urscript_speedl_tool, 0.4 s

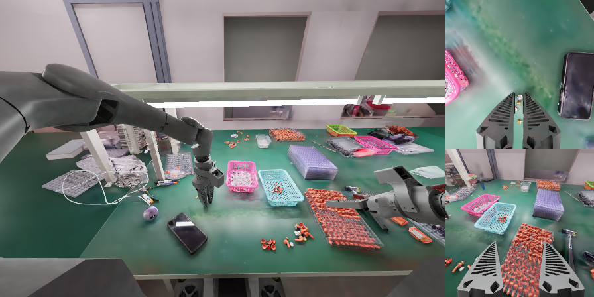R 444 438 409, -19 68 71, 97 0 26, 118. L -77 554 507, 2 100 -1, -62 0 -79, 22. Base. Camera 570, -1 47 88, 100 1 0

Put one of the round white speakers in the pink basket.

speedl(in_tool([0.000, 0.000, 0.000, 0.00, 0.00, 0.00]), a=5) # right
rq_move(3) # right
speedl(in_tool([-0.001, 0.000, 0.005, -0.01, -0.01, 0.01]), a=5) # left
rq_move(220) # left
set_base([0.000, 0.000, 0.000])
